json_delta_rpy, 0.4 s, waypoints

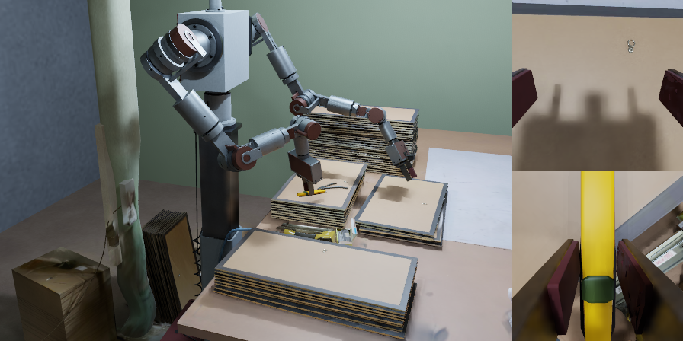R 350 66 151, 13 24 -96, 74 -67 -7, 23. L 734 382 137, 53 -27 -80, -24 -96 16, 83. Base. Camera 682 -1809 925, -26 90 -34, 96 28 0

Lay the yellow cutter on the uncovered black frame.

{"right": {"position": {"x": -55.6, "y": 91.9, "z": -4.4}, "rotation": {"roll": 0.4, "pitch": -6.2, "yaw": 8.1}, "grip": 0.00}, "left": {"position": {"x": -0.1, "y": 0.1, "z": 0.0}, "rotation": {"roll": 0.0, "pitch": 0.0, "yaw": 0.1}, "grip": 1.00}, "base": {"forward": 0.0, "left": 0.1, "turn_left": 0.0}}
